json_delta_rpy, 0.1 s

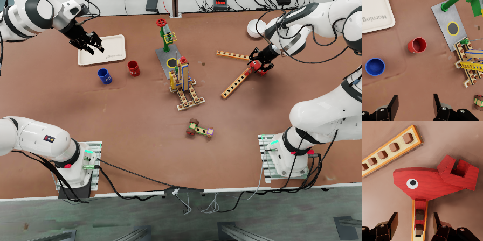R 459 -430 75, 4 41 -91, -66 -68 -33, 58. L 423 369 300, 1 -37 -93, -17 -92 36, 57. Camera -257 11 1030, 39 -1 -92, -5 -100 -1

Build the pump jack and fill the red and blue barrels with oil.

{"right": {"position": {"x": -0.6, "y": 1.9, "z": -5.2}, "rotation": {"roll": -0.1, "pitch": 0.0, "yaw": -0.3}, "grip": 0.64}}
